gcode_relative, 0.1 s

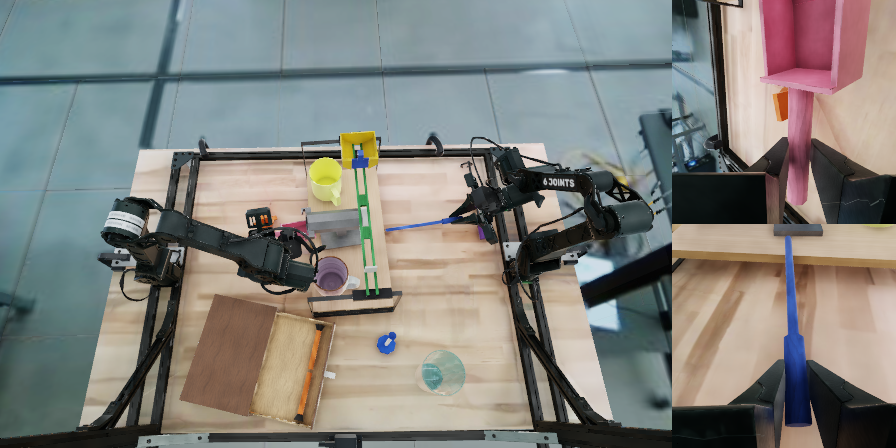R 134 -291 62, -14 83 -54, 99 16 0, 13. L 71 196 108, 70 14 -70, -70 -9 -71, 14. Camera -304 5 1036, 40 1 -92, -1 -100 -2

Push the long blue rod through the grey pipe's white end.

T1 G91 G1 X2.5 Y9.8 Z9.9 A1.5 B0.4 C-0.2 S0.0
T2 G91 G1 X0.0 Y0.0 Z0.0 A0.0 B0.0 C0.0 S0.0
